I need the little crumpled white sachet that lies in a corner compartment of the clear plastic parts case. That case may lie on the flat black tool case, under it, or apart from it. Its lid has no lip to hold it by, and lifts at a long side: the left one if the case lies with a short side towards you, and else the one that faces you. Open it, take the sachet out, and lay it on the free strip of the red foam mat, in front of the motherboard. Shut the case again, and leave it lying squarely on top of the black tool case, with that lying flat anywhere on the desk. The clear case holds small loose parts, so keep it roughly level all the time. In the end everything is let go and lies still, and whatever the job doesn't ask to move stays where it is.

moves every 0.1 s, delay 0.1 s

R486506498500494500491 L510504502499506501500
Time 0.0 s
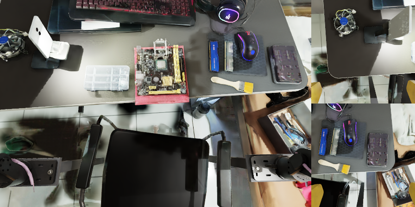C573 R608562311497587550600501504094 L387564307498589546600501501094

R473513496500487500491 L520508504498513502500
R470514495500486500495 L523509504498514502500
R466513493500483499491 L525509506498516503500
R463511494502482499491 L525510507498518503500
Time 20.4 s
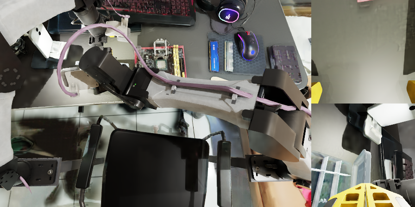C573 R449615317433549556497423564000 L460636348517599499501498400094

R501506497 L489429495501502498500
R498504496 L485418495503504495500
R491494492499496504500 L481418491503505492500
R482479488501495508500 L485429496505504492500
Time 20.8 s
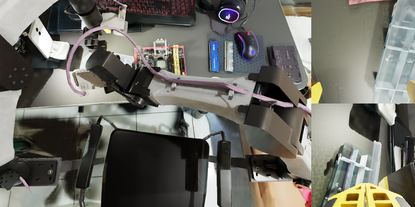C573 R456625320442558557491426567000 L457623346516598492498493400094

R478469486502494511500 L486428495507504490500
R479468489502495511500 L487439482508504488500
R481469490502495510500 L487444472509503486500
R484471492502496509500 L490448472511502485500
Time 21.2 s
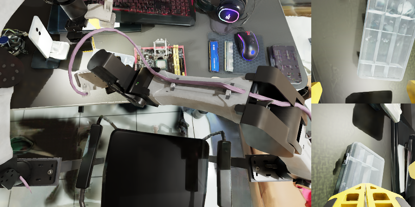C573 R454624319440557556492426567000 L449616336519597482495483402094

R489475497502498507500 L495455484517501483500
R494479501502499505500 L497468489518500482500
R499484503501501503500 L497478487516500484500
R501489502 L501487496516500486495
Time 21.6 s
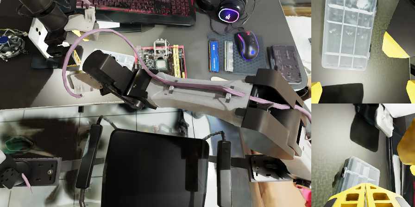C573 R451620317435553555494425565000 L444613323527594482495483402094

R502492502 L505492506518500487495
R502496502 L507493512517501489500
R502500502 L507493516517500491494
R502503502 L508489521517500492495
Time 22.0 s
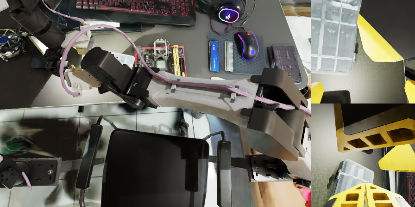C573 R450616317434551555495424565000 L443619319532593483494484401088

R502505501 L508487520517500492500
R502505500 L507484519516500493500
R502505500 L507483518515500493500
R502505500 L507480518515500493500
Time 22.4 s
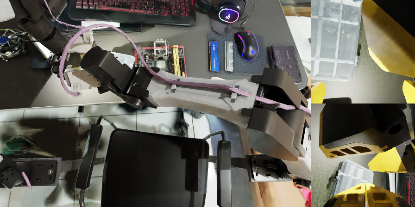C573 R450616317434551555495424565000 L443624319532593485493486401086

R501504500 L507480519514500493495
R501504500 L507481519514500493495
R501503500 L507482520513500494491
R500503500 L506482518512499494493
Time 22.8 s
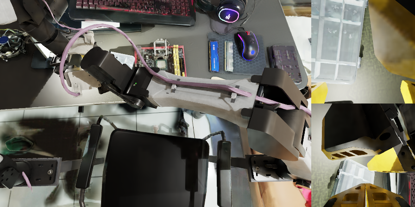C573 R451617317435552555495425565000 L443625320533593487493488401079

R500502500 L505481517512499494500
L505481516511499495500
R500502501 L505480516511499495500
L505479516511499495500
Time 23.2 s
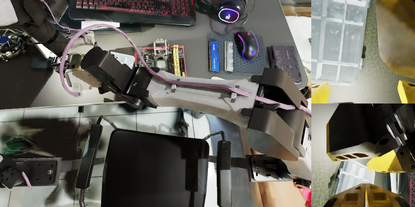C573 R451617317435552555495425566000 L444626321534593488493489401075

L505479516511500495500
L504479514510500495500
L503481511508500496500
L503486507506500497500
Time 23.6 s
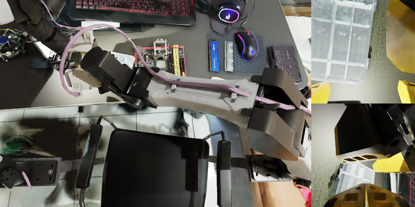C573 R451617317435552555495425566000 L444622324537593494493496400075

L502493504503500499500
L502498502
hold
hold
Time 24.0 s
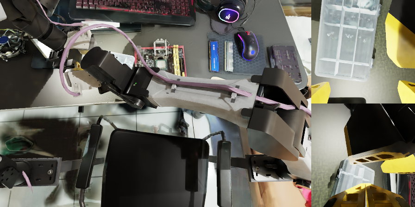C573 R451617317435552555495425565000 L445620324538592496493499400075

hold
R500502500
R500502500
R500502500
R500502500
R500502500 L499502500
R503503490 L507504512500501503495
R506504481 L516505525500501505495
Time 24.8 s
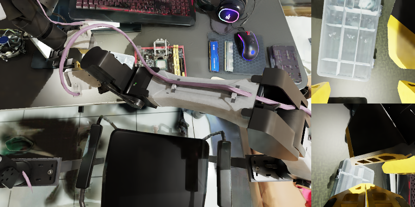C573 R451617318435552555495424565000 L445620325538592497493500400073

R508505478 L518508528499501507490
R509502471 L519516527497501509490
R507490470500501501500 L516519522495501511490
R506482475501502503500 L513518520495500511490
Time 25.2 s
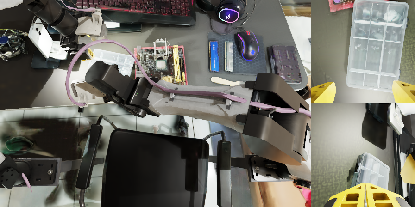C573 R453624310437556554491426567000 L453619338535594500491503400060

R506484474499505500500 L514521520496500512490
R508493473497508497500 L515524518495500513490
R509498478497508495500 L510524512495500511490
R510506475495511491500 L510531509494501511490
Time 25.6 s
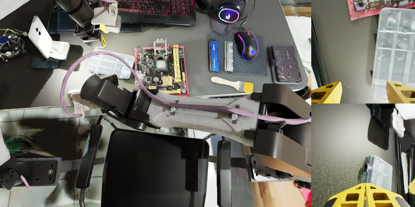C573 R454624302441557556493427568000 L461621349530595502489506401045

R510508475493514488500 L510535507493501512490
R510513473491518485500 L508537509495501511490
R514529468490519481500 L505542504495501511490
R521540476491515480500 L495540492492500512490
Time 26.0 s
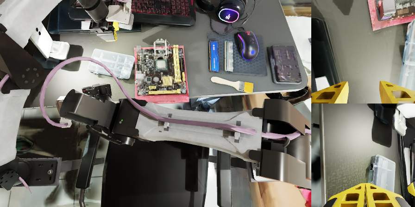C573 R450619294450562560500431572000 L467628354525597501486505401031

R527541486494510482500 L493534493494499510491
R527531497496506486500 L491528489495499509500
R520518502498504491500 L491524485495499507500
R515514503499503493500 L492513486498499505511
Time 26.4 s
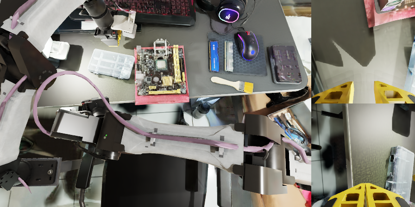C573 R453626289460570559497435576000 L465639351518598494486496401022

R513513503500503493500 L495498491503499502511
R511511503500502494500 L495498491503500502516
R508509502500501496500 L495498491503500502510
R504507501 L495498490503500502516
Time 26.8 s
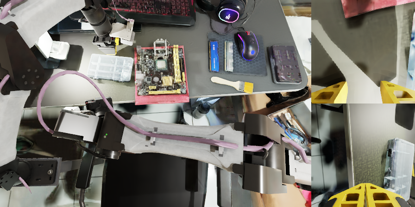C573 R456627290464572560496435576000 L463638348518598495487497401041

R502506500 L495497489502500502511
R500504499 L495497488501500502517
R500503499 L496498489501500502512
R500502499 L496499488501500502519
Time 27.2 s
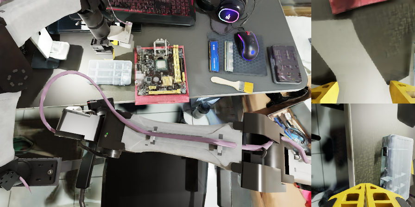C573 R457628290465572560496435576000 L462638345518598496487498401062

L497499487501500502513
L498499487500500502520
R498499499 L499499488500500502514
R498499499 L499501487500500503514
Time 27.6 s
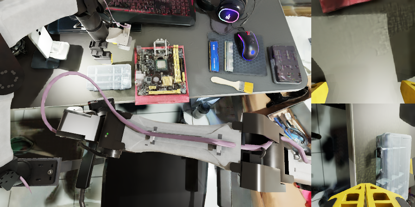C573 R457629290466573560495435576000 L461637343518598497487500401087

R498499499 L498501486499500503507
R498499499 L498502484499500503500
R498499499 L497502485499500503500
R498499499 L497502487499499503500
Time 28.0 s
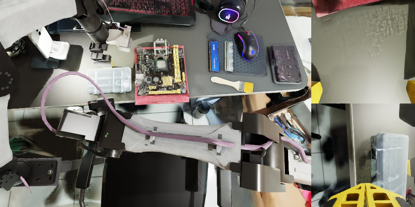C573 R457629290466573560495435576000 L461637341519598497486500401094

L497503490499500503500
L497503492499500503500
L497503492499500503500
L497503492499500503500
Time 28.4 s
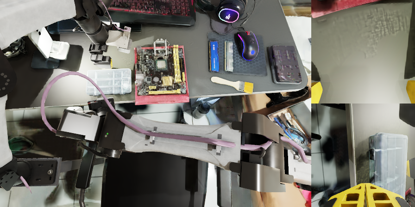C573 R457629290466573560495435576000 L462637340519598497487500401094

L497502492499500503500
R499498500 L497502493499500503500
R499498500 L497502495
L497502497
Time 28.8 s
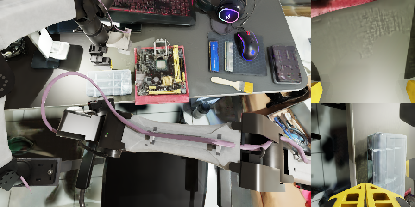C573 R457629290466573560495435576000 L461637339517598497487500401094

L498502498
R499498500 L498501499
L499501499
hold
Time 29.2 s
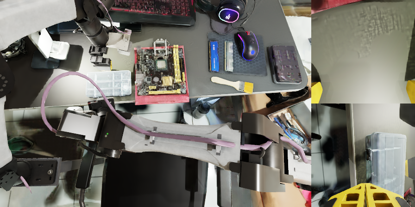C573 R457629290466573560495435576000 L461637339516599497487500401094

R499507504
R499515506500499500500
R500523508500498500500
R502529510
R503526513499498498500
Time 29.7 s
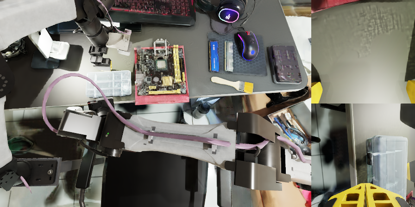C573 R456632291464571560496434575000 L461637339516599497487499401094

R502520515
R501512515
R500505515
R499501511500497500500
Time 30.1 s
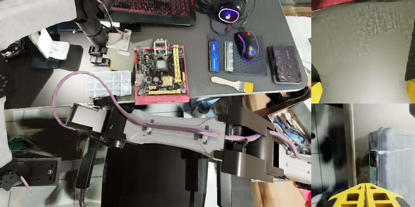C573 R457637297466572560495435576000 L461637338516599497487499401094

R498499507501497501500
R498496507505498501500
R499494508509499501500
R501491509514500501500
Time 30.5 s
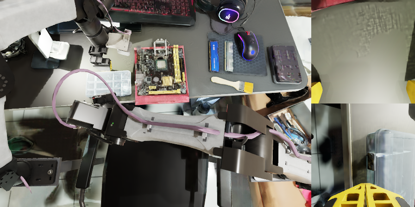C573 R456637297463571560493434574000 L461637338516599497487499401094

R502487510519501502500
R503482511522501502500
R503475513523501503500
R503470514522501504500
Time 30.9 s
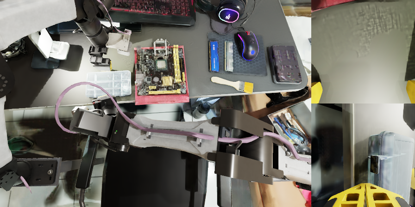C573 R455638297462560571491422562000 L461637339516599497487499401094

R503466515521501504500
R503463516518501505500
R503460519515501505500
R503457520511501506500
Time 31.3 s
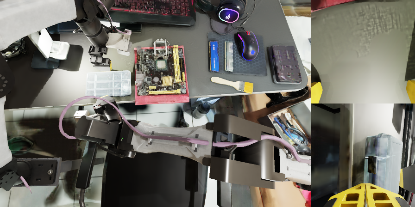C573 R455637297459550576488414550000 L461637339516599497487499401094

R503454522509501507500
R504455521507502508500
R504456521506503509500
R504458521505504509500
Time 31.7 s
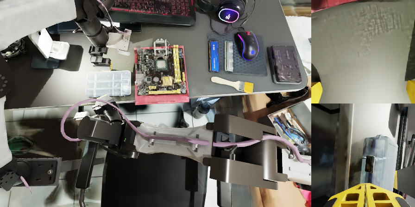C573 R455636298457547577486412546000 L461637339516599498487500401094

R504461520504505508500
R505463520504505508500
R505463520504505508500 L499500498
R505466519503505507500 L499500498
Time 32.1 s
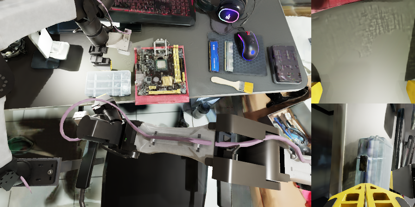C573 R454632298455545577488412545000 L461637339516599498487500401094

R505474517503505506500 L499501497
R506489514502504503500 L499501495
R506505507501503498500 L499502493497500501500
R505519499499501494500 L499502492497500501500
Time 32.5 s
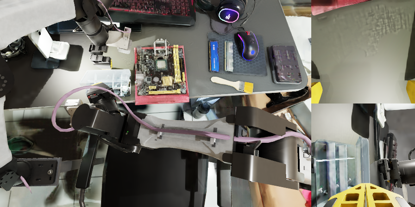C573 R454619304454536581502409542000 L461637341517599500487502401094

R505527494498500491500 L499502492496500501500
R505527494498499491500 L499502492496501501500
R504527494498499491500 L499502492497501501500
R504526494498499491500 L499502492497500501500
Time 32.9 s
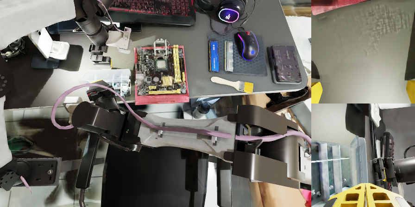C573 R454619304454536581501409541000 L461637341517599500487502401094

R504524495498499492500 L499502493497500501500
R504521497498500494500 L499502493497500501500
R503515501499500496500 L499502494
R503508505 L499502495
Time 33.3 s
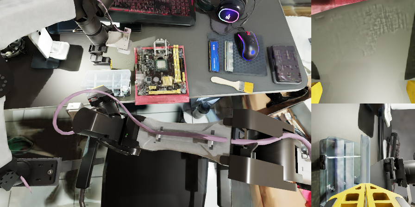C573 R455625300455541580493410543000 L461637340516599499487501401094

R503500508 L500502496
R502494510500502503500 L500502496
R501491511501502504500 L500502496
R501490511501502504500 L500501497
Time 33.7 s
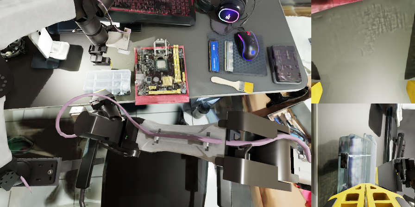C573 R455628300456543579490411544000 L461637340516599499487501401094

R501489511501502505500 L500502497
R501489511501503505500 L500501497
R500488511501503505500 L500501497
R500487511501503505500 L500501497
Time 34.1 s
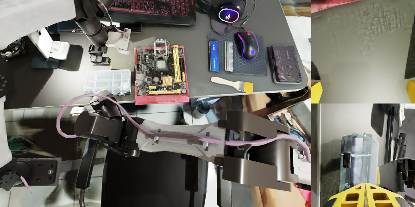C573 R455629300456544578489411544000 L461637339516599498487500401094

R500486512502503506500 L500502498
R500484512502503507500 L500501498
R499481513502503508500 L500501498
R499481513502503508500 L500501498
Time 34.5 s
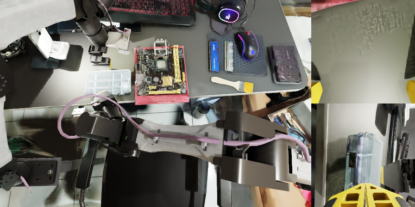C573 R456630299457545578487411544000 L461637339516599498488500401094

R499480513502503508500 L501501498
R499481513502503508500 L500501498
R499481513502503508500 L500501498
R499480513502503508500 L500501499
R500500500500500500500 L500501499
L500501499
R500498501 L500501499
R499491504501501503500
R498487505501501504500 L500501502
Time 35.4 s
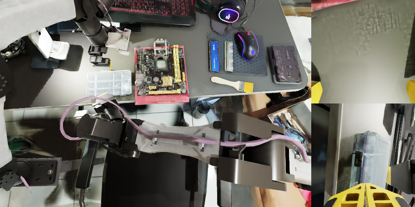C573 R456633298458548577484412545000 L461637338516599497488499401094

R498487504501501504500 L500501502
R498486500501501505500 L500488502
R498484496501501504500 L501474503
R500483492501501505500 L500466497501499499500
R503481489501501506500 L501461495503498498500
R507478486501500509500 L500465488505494495500
